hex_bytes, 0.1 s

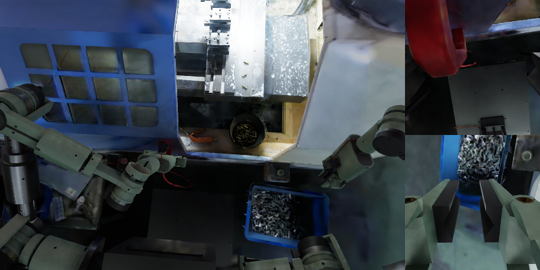R 374 820 41, -9 93 -35, 1 35 94, 17. L -159 890 130, 4 97 25, 98 1 -20, 75. Camera 1340, -3 97 23, 100 3 0

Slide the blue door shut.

800800800800800800BF080F8517FF7DC8077E6000
